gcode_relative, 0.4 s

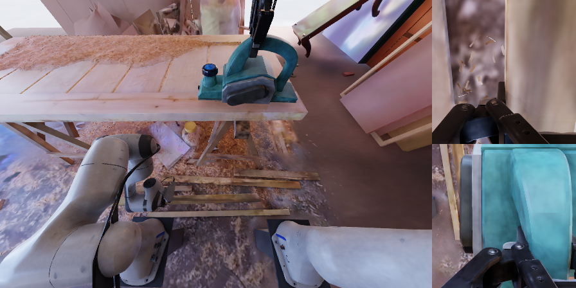R 483 -84 1005, 2 0 -100, 100 -2 2, 33. L 198 425 98, -15 4 -99, -99 -3 15, 61. Camera 67 14 1158, 53 2 -85, 2 -100 -1

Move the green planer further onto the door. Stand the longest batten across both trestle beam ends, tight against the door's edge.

T1 G91 G1 X18.5 Y-0.4 Z8.2 A-0.2 B-0.6 C-0.3 S0.0
T2 G91 G1 X-13.8 Y88.2 Z19.8 A-0.1 B1.9 C-0.1 S21.0
